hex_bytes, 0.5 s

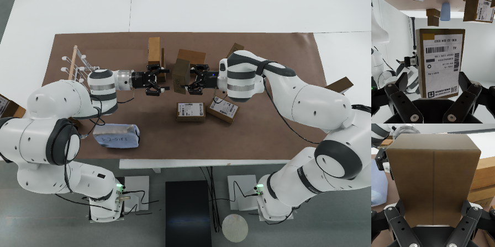R -18 894 572, -92 31 25, 26 0 96, 79. L -79 883 562, 100 0 3, -3 1 100, 88. Camera 1135, -1 93 37, 100 1 0

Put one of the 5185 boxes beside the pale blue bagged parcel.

8047FE80380080080090D8127FC801800800800000
